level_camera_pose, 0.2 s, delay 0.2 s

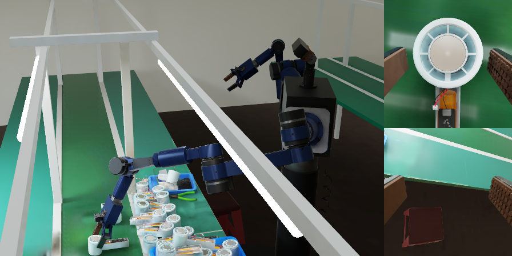R 181 696 2375, -77 63 9, -18 -35 92, 75. L -360 1054 1504, -43 89 -16, -37 -1 93, 74. Base. Camera 1104, 0 37 93, 100 0 0
R545674844423563509482465592075 L410764626457589484463499593074 B500500500

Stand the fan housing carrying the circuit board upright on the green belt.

L414758628458589484463499593075
